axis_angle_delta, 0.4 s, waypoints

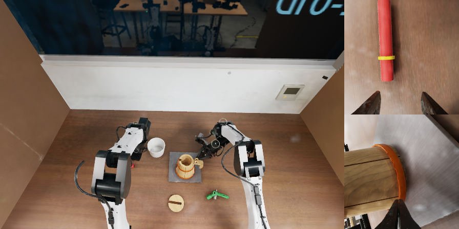R 391 -61 42, -38 74 -55, 33 -44 -83, 0. L 375 276 85, 4 33 -94, 99 -13 -1, 37. Camera -45 70 889, 66 1 -75, 3 -100 1

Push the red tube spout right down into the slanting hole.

right position: 0.0 0.0 0.0
left position: -0.4 -2.0 -1.9; rotation: 0.95 -0.13 0.28 17.0; gripper: 3.8
